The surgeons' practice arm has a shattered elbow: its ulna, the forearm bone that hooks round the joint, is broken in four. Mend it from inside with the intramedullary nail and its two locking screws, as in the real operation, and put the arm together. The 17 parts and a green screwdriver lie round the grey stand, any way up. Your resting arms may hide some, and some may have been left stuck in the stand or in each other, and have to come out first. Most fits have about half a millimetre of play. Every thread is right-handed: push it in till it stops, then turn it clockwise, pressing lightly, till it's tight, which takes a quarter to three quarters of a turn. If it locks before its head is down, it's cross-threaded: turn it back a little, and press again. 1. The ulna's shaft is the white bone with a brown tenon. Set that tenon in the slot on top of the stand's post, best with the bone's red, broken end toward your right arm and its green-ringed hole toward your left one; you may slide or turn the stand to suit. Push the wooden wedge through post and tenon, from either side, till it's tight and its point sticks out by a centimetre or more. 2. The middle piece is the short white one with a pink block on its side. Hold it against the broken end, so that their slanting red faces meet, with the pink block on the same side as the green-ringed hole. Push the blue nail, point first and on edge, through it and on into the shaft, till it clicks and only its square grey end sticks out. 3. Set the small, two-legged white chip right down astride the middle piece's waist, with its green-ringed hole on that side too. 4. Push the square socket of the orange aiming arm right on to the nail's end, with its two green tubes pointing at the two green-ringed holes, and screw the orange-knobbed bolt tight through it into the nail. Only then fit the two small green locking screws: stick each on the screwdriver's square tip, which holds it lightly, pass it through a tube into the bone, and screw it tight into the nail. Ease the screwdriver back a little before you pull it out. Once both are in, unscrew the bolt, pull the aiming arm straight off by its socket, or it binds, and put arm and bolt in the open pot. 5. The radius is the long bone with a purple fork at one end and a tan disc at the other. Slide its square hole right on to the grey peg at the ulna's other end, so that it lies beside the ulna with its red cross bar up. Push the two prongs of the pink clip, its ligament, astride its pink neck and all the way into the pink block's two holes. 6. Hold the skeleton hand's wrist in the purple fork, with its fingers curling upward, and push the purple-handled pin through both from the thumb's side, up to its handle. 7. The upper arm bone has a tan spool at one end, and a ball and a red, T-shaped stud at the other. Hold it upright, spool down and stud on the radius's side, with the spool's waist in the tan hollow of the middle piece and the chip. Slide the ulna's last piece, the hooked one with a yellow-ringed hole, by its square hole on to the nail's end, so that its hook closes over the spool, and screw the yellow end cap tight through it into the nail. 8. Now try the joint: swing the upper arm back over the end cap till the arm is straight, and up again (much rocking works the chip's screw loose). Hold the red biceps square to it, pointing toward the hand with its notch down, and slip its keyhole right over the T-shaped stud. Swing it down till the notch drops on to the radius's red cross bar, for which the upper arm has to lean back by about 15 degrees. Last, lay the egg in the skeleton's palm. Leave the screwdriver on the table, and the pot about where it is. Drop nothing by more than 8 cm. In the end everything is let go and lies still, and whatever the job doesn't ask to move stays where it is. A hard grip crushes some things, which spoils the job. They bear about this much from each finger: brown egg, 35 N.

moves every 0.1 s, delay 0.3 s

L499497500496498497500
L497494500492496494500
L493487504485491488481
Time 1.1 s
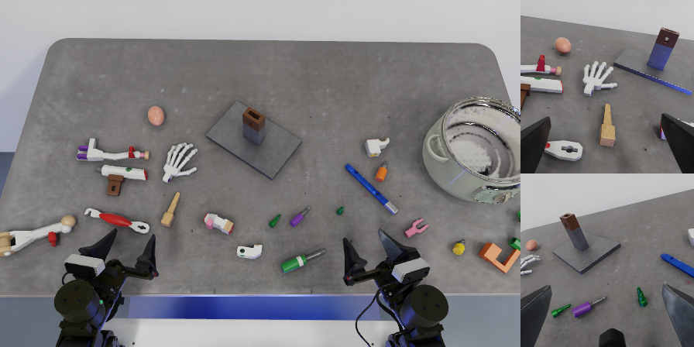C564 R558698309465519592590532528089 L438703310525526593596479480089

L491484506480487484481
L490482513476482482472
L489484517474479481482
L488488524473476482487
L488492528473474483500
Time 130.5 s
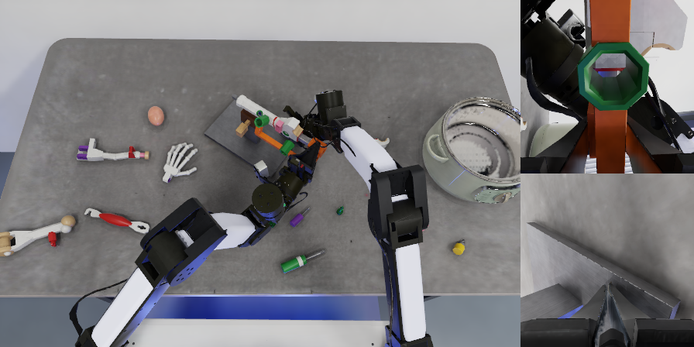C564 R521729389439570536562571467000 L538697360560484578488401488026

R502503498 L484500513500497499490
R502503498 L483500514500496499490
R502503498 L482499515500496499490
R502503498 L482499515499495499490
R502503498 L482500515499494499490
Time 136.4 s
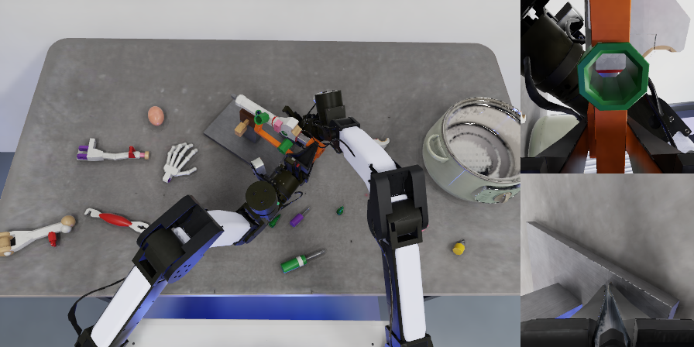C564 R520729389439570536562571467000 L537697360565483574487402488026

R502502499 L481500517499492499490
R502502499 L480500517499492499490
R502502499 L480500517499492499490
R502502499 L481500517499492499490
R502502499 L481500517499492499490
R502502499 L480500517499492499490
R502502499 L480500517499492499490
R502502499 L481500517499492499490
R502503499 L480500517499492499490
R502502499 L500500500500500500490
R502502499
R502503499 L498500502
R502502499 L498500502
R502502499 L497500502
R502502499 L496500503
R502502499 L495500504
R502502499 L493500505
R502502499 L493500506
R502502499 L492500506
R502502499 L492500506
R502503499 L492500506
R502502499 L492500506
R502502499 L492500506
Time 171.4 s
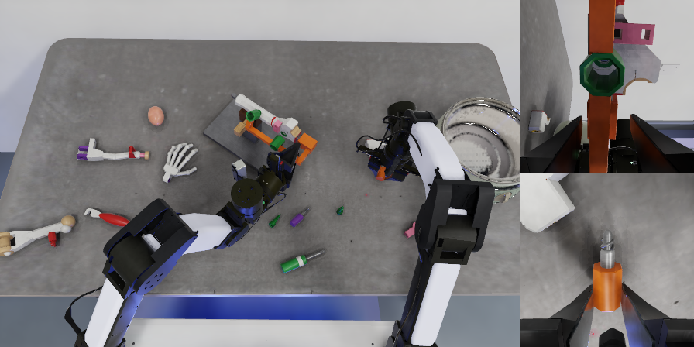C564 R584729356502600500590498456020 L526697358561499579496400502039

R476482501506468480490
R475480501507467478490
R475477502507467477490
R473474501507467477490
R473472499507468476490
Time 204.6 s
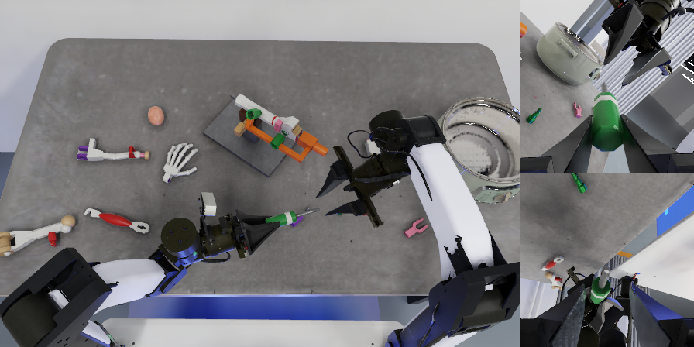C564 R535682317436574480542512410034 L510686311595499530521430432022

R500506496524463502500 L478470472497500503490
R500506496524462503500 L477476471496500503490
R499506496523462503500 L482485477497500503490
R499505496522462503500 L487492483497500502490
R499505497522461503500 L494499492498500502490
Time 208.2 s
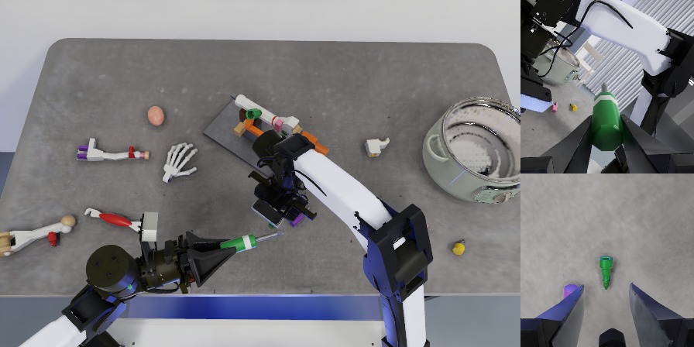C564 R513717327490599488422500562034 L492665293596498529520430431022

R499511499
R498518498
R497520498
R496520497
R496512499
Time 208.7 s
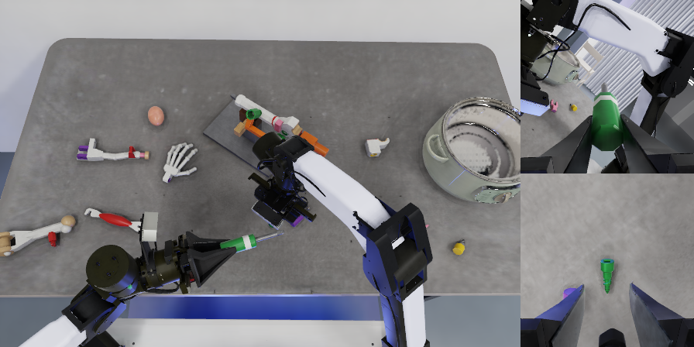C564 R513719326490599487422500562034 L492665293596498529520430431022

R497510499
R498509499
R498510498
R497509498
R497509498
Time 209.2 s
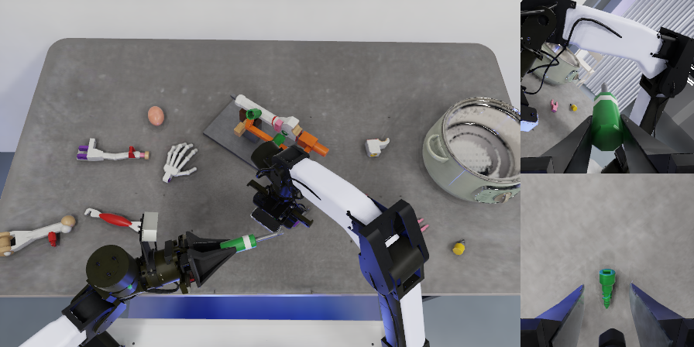C564 R513726326489599487421500562034 L492665293596498529520430431022

R498506498
R499505499
R499506499
R499505499500500500466
R499503499500500500466
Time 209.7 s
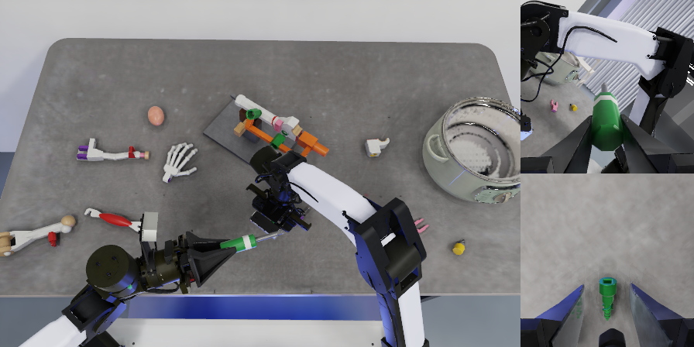C564 R512730325489599487421500562034 L492665293596498529520430431022

R498501499500500500479
R499501499500500500487
R499501499500500500487
R499501499500500500487
hold
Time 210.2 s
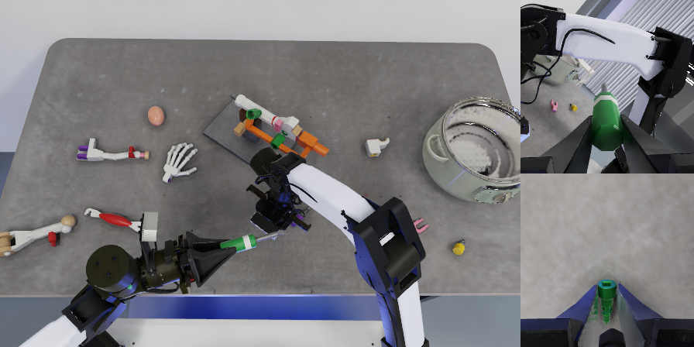C564 R512731325489599487421499562014 L492665293596498529520430431022

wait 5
R500495499
R501490499
R509478500
R517467502
R532458504
R544456502
R551456501500500499490
R552457499500501499490
R548464497500509500490 L504503504495499500490
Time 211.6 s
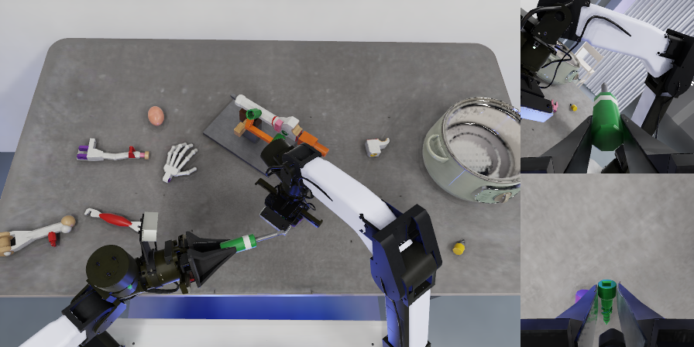C564 R519719325489599488422499563014 L492665293596498529520430431022

R542468497502516500490 L508505507489498499490
R532477495503525501490 L516512514478496497490
R525484494503533502490 L522516518470494496490
R517489496503529502490 L527523520465492495490
R511492499503523502490 L530526520463491494490
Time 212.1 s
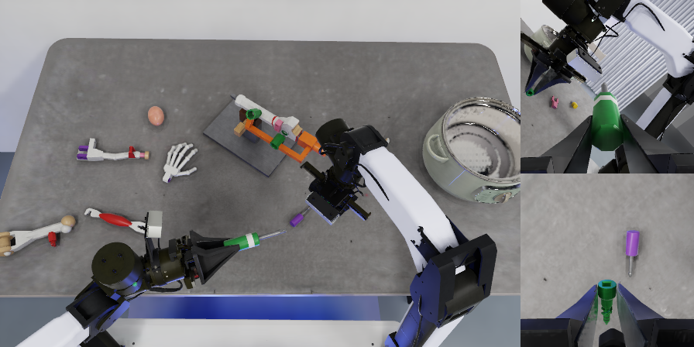C564 R540703325487599491432497573014 L494667295595501530521424439022

R506495501502513501490 L532530521467491494490
R503496502501506501490 L534531521472491494490
R501497502 L533532520482493495490
R502497501 L532531520490495496490
R502497501 L523524515497498497490
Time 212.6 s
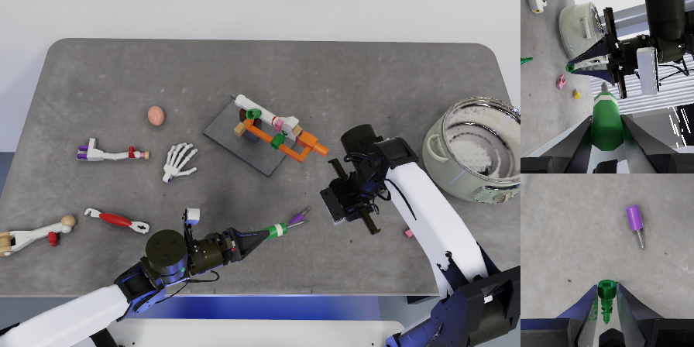C564 R546700323483599499459494591014 L508681304592516537522403488022

R502497502 L516517510
R501497501 L508506505
R500498501 L503501502
R500498501
hold
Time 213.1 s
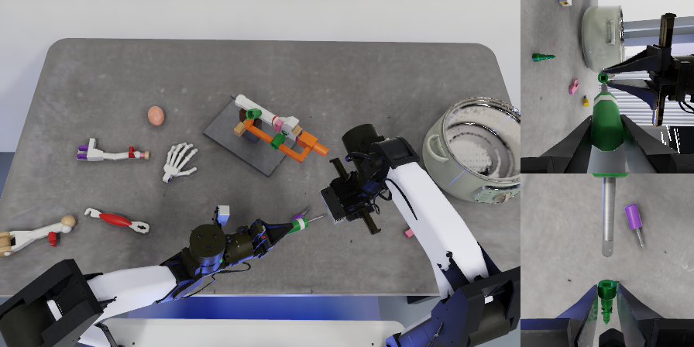C564 R546699323483599500460494592014 L519694310590519539520402501022

hold
hold
hold
L500501499497499499490
L501501499495499498490
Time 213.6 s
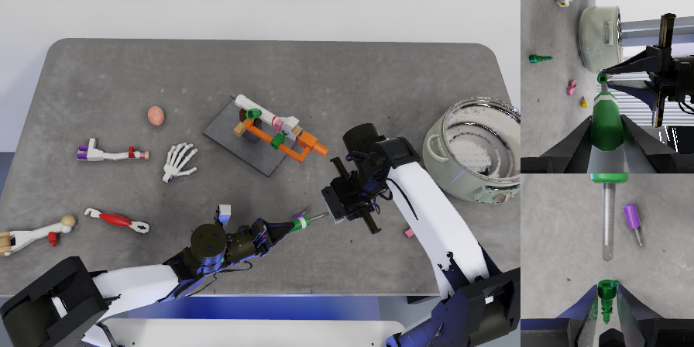C564 R546699323483599500460493592014 L520694311590518539519402501022

L501502500490498496490
L501502501487498494490
L502501502484497493490
L503500502483497492490
L503500502483497492490
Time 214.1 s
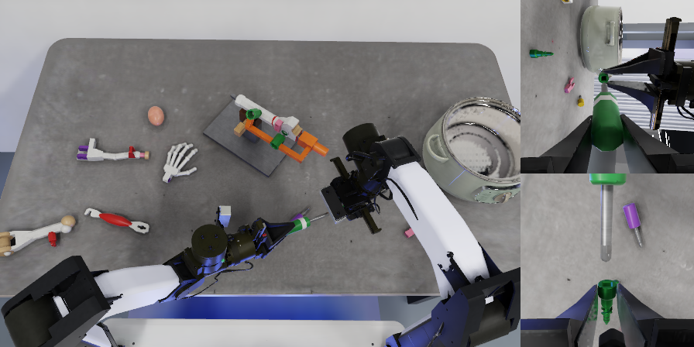C564 R546699323483599500461493592014 L520694311590518539515402509022

L502501501482497492490
L502500501482497492490
L503500501482497492490
L503501501482497492490
L503501501482497492490
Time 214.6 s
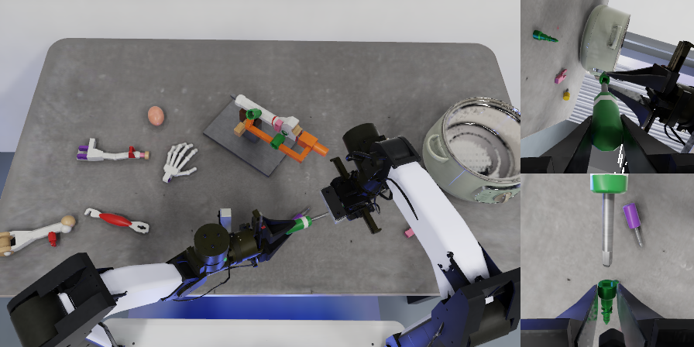C564 R546699323483599500461493592014 L521695311590517539503406535022

L503501501483497492490
L503500501484497493490
L502500501487497495490
L501501501490498496490
L500502500494499498490
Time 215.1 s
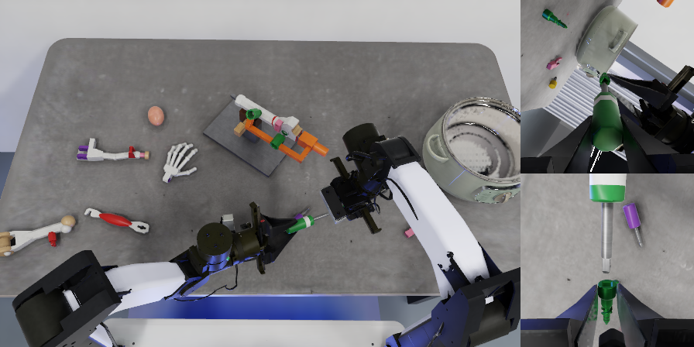C564 R546699323483599500461493592014 L522695312591517539490419558022

hold
hold
hold
L501501501
L502501501
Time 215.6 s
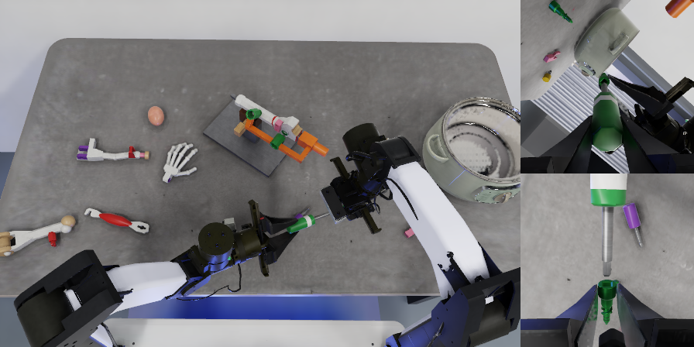C564 R546699323483599500461493592014 L523695312590517539485426566022

L504501502
L505500503
L506501503
L506501502
L504501501
L503501501
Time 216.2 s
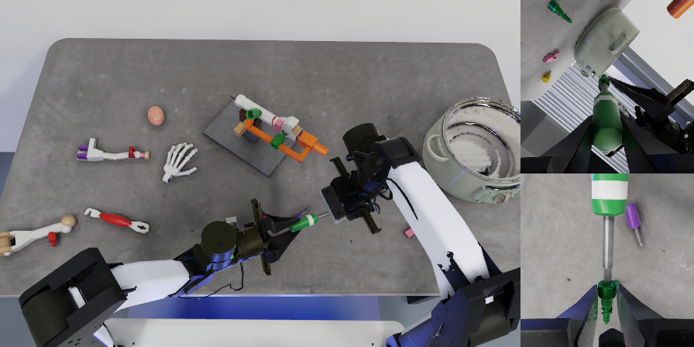C564 R546699323483599500461493592014 L524695313590517539485427566022

L502500501
hold
hold
hold
L502500501
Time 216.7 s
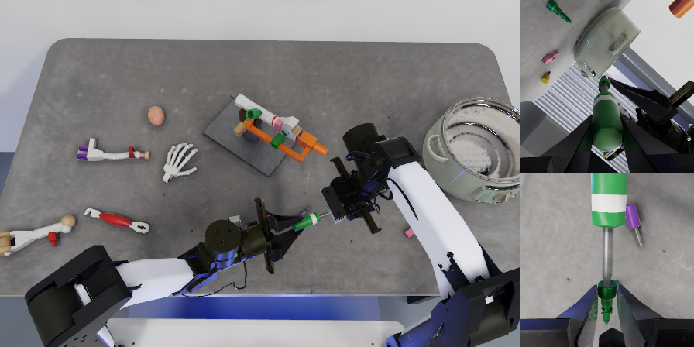C564 R546699323483599500461493592014 L526695313590517539485427566022

L503501501
L503501501
L503500502
L502500501
hold
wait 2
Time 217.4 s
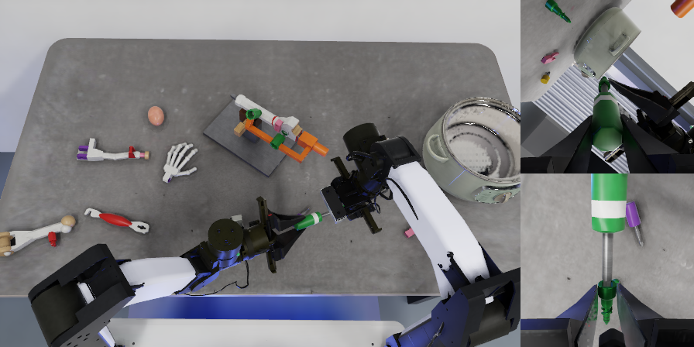C564 R547699323483599500461493592014 L527696314590517539485427566022

R499500499500500500514
R500500499500500500514
R500500500500500500511
R502501501
R502501500
R502501501
R502501501
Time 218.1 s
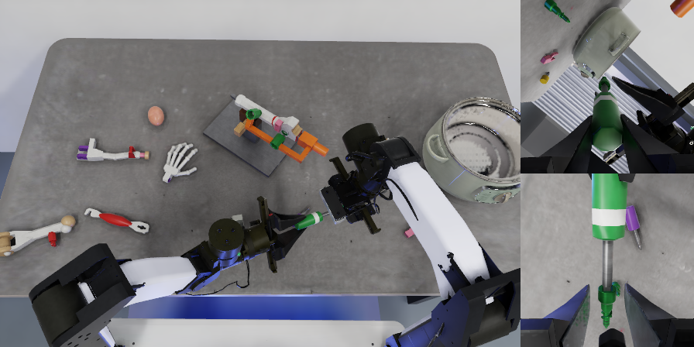C564 R546699323482598500460493591026 L527695314590517539485427566022

R503496501
R503491500
R504484502500502500500 L495501502501498501490
R504480503500504501500 L491502504502497500490
R504486511500514505487 L475503512506490500490
R502494517500522508487 L462502519510485499490
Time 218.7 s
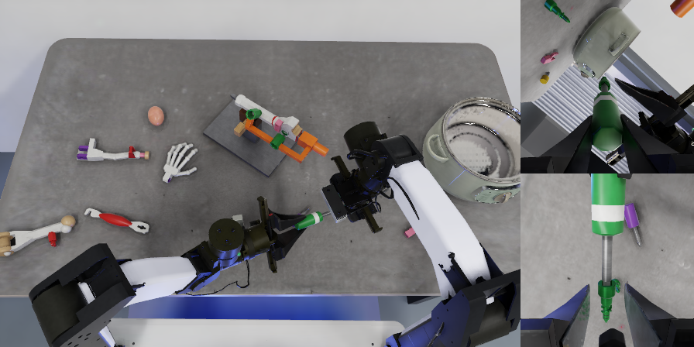C564 R546697323483599500461493592026 L527696314590517539485427566022

R501503526500531513479 L448500523513479499490
R500506533501536516485 L441496522514477499490
R503508536500539518500 L439493520514477499490
R504508537499539519500 L441492517514477499490
R507506536498539520500 L459491519511482500490
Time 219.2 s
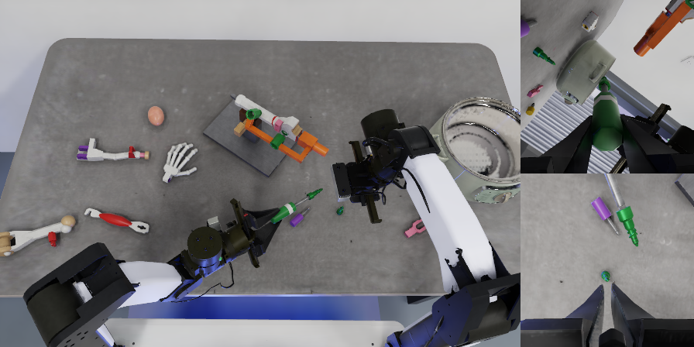C564 R549693331474596508491490599002 L511699320580513558474420554022

R509505536498538521500 L475492523508486500490
R513503535497537523500 L492495521505493500490
R515502535497537524500 L502498518503496501490
R518500533496536526500 L504498510
R519498531496534527500 L501500504
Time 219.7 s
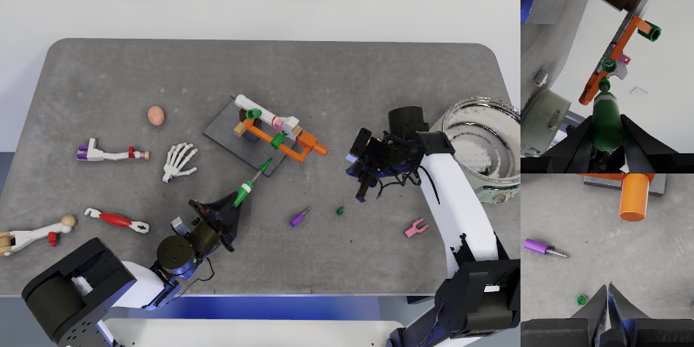C564 R554698346458587526552499585000 L492697329560502580461414532022

R522497529496533528500 L499502501
R523496527495531528500 L499501501
R514499528492527527500 L499501500
R504502529490523525500
R482509532485518521500
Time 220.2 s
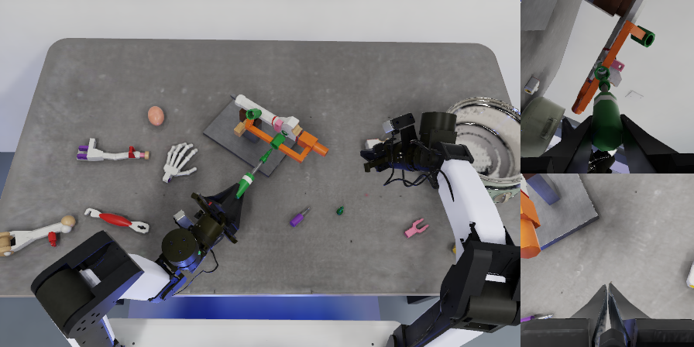C564 R565700359447571547584533544000 L493696333558501581460413529022

R467512535483514517500
R453519533481511513500
R451524530480511510500
R449527525480511508500
R448528521480511507500
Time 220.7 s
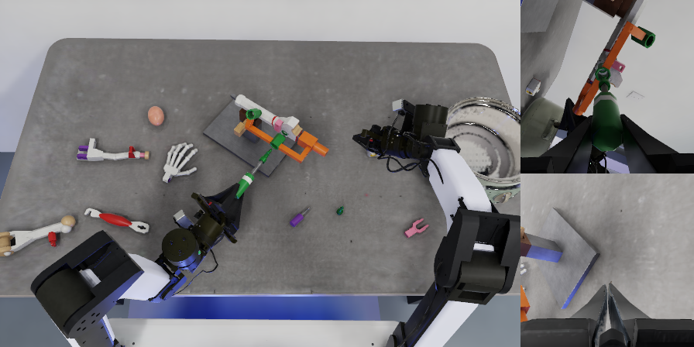C564 R560705372440564549575566506000 L493696333558501582461413529022

R451529516482510506500
R455529513484510504500
R467528511489508502500
R477526509493506501500
R489521508498504500500
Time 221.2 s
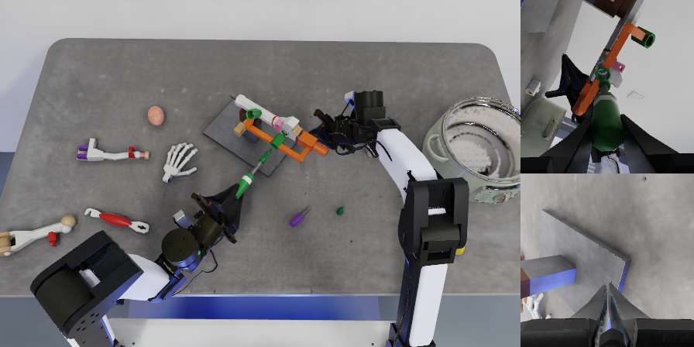C564 R535718381438570536565572474000 L493696333558501582461413529022

R495516508
R498510507
R500510505
R500508503
R500507502
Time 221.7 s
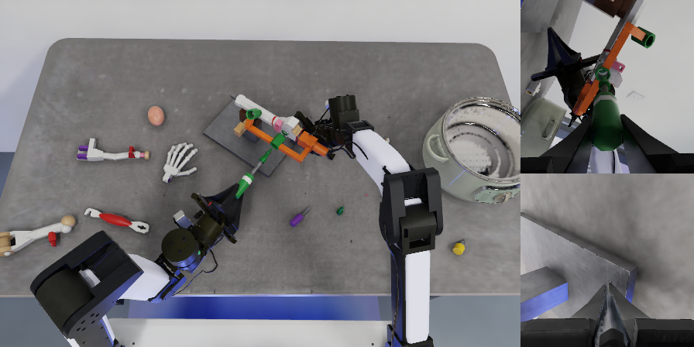C564 R527728383438572533561570463000 L493696333558501582461413529022

R501506502
R501506502
R501506501
R501506501
R501506501
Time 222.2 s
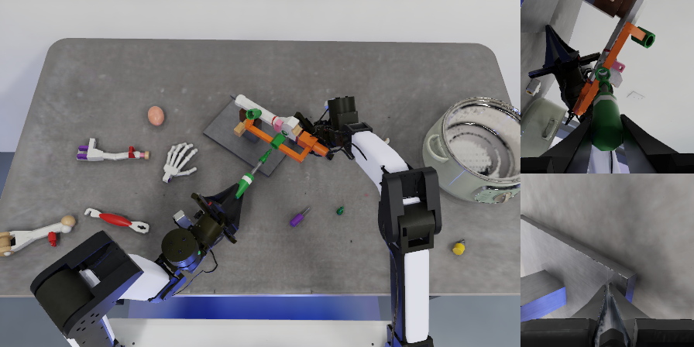C564 R526729384438571534561571464000 L493696333558501582461413529022

R501505500
R501505500
R501505500
R501504499
R501504499
R501504499
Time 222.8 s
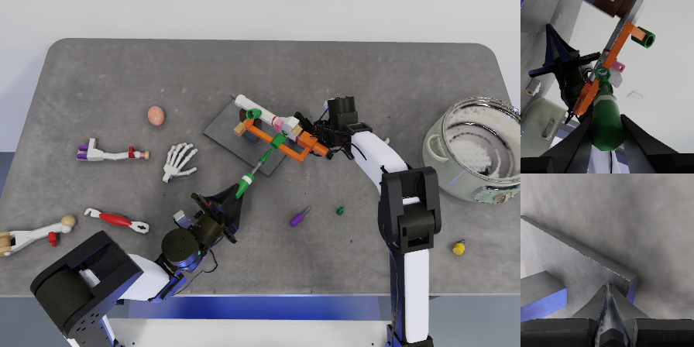C564 R526729384438570534561571465000 L493696333558501582461413529022

R501504499
R501504499
R502503499
R502503499
R501503499
R501503499
R502503500
R501503500
R501503499
R501503499
R501503500
R501503499 L502500503
R501503499 L504501506
R502503499 L508501511
R502503499 L511502514500500499490
R501503499 L513502516
R501503499 L513502516
R501503499 L512501515
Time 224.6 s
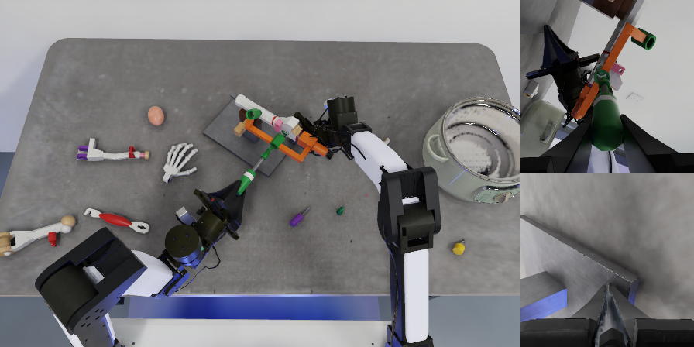C564 R526729384438570535561571465000 L495697336557501582460413528022

R502503499 L511502513500501500490
R502503499 L510501512
R501503499 L510500512
R501503499 L509500511498500496490
R502503500 L508501510496500494490
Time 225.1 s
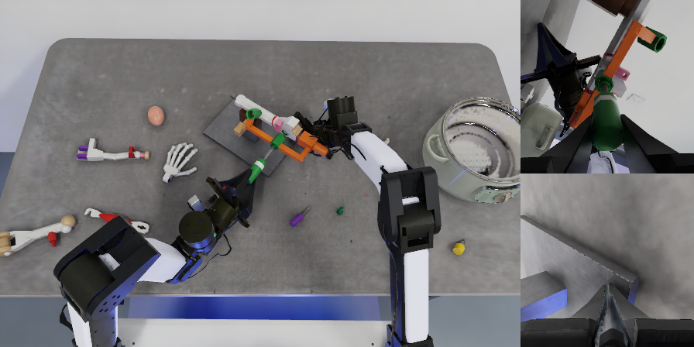C564 R526729384438570535561571465000 L500697343557500582460413528022

R502503499 L506501508492501488490
R501503499 L506500507488501484490
R501503499 L505500505485501479490
R502503499 L504500505483501476490
R502503499 L502500503480501472490
